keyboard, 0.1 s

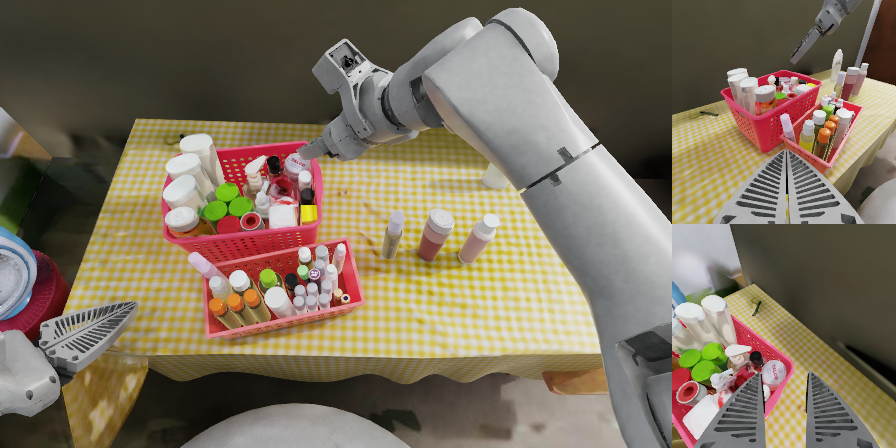R -39 517 444, -45 78 44, 69 -1 73, 59. L -307 554 164, 53 53 66, 78 0 -62, 0. Base. Camera 716, -1 88 48, 100 1 0

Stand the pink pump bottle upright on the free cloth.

R> a25 f1 s3 k1 q2 z2
